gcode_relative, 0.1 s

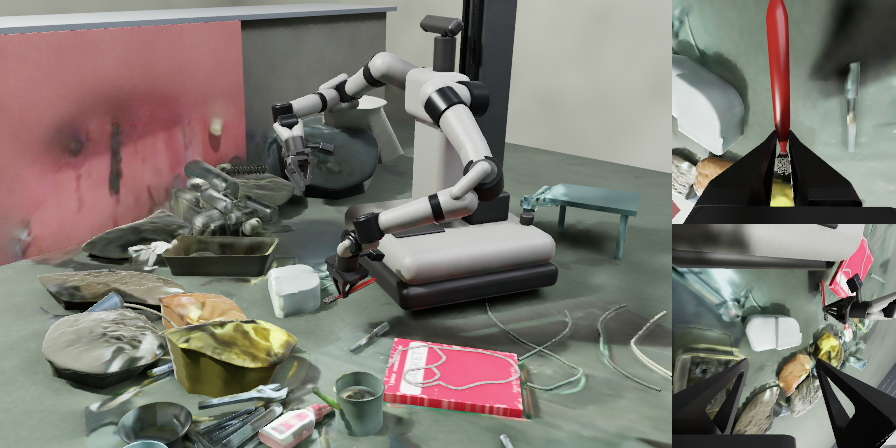R 351 -117 303, -7 48 -87, 9 88 47, 83. L 347 197 103, -1 -28 -96, -32 91 -27, 14. Camera 911 1700 876, -32 -88 -34, -94 34 0

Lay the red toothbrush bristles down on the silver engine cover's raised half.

T1 G91 G1 X-1.6 Y7.4 Z-2.8 A4.7 B1.0 C-0.4 S74.4
T2 G91 G1 X1.8 Y-7.5 Z14.5 A-5.2 B0.0 C0.2 S0.0
